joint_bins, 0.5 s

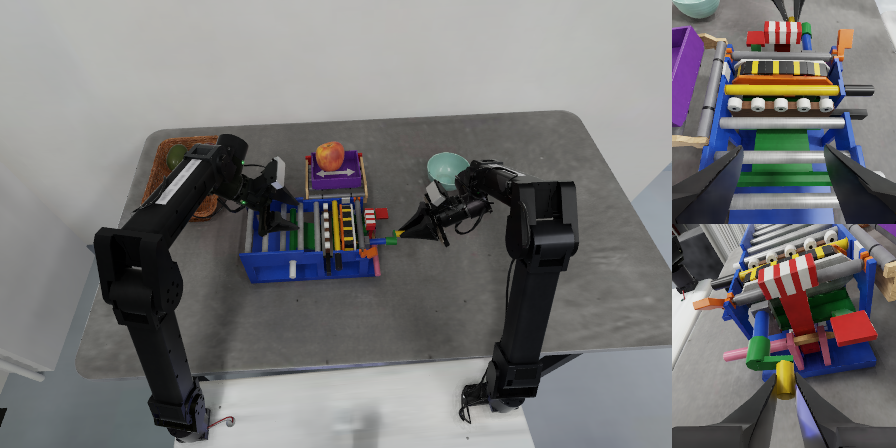R joints -4 119 83 -68 -65 -89, 352 -168 100, -11 88 -46, 95 -4 -30, 13. L joints -15 111 97 -61 45 70, 375 85 172, -2 -71 -71, -100 2 1, 61. Camera -134 23 865, 57 -4 -82, -8 -100 -1

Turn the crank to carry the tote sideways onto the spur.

128 127 126 131 128 129 0 128 128 128 128 128 128 177
